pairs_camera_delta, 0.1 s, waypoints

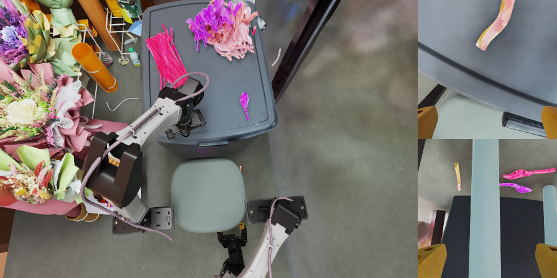R 102 404 1035, -5 -52 85, -99 14 3, 74. L -87 -41 817, -4 22 98, 91 -40 12, 83. Camera 822, -1 -32 -95

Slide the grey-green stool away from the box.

R: position x=+1 y=-11 z=+2 rotation rx=+0.1 ry=+0.0 rz=+0.7 grip=+2 | L: position x=+0 y=+0 z=+1 rotation rx=-0.2 ry=+0.1 rz=+0.0 grip=+1
